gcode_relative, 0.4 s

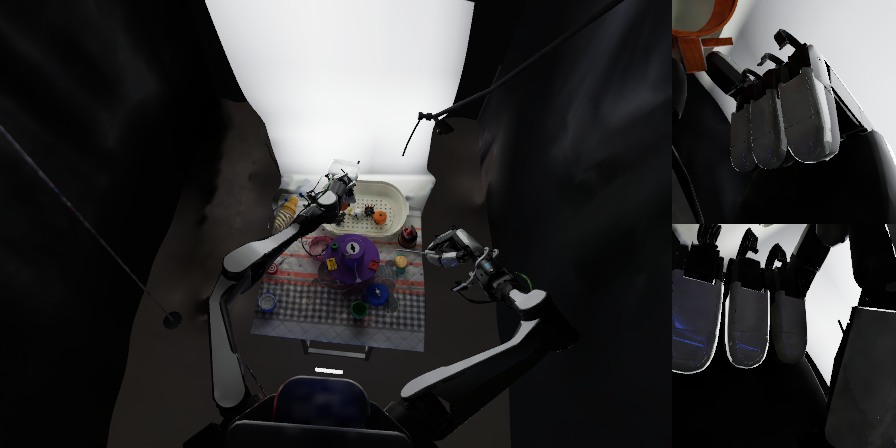R 454 -276 110, 16 98 -13, -95 18 24, 13, tips 36 90 69, 38 51 74, 22 74 7, 37 72 -7, 50 71 -23. L 646 -35 132, 12 -46 -88, 99 -3 15, 13, tips 25 -90 76, 25 -50 77, 19 -76 9, 34 -74 0, 49 -77 -18. Camera -94 -8 1162, 52 1 -86, 4 -100 1

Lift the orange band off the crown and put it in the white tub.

T1 G91 G1 X0.0 Y0.0 Z0.0 A0.0 B0.0 C0.0 S0.0
T2 G91 G1 X0.6 Y0.6 Z-13.6 A0.0 B0.0 C0.1 S0.0
